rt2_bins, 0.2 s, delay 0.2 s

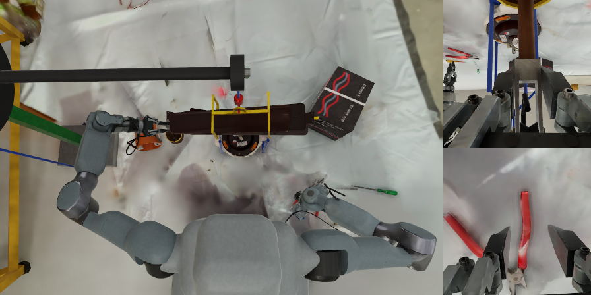R 153 -289 86, 0 0 -100, 66 75 0, 40. L 469 318 288, 8 -78 -62, 99 10 0, 23. Camera 127 -7 1591, 19 7 -98, 1 -100 -6

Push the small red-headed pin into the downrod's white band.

0 128 128 128 128 128 128 154 129 124 124 128 128 128 255
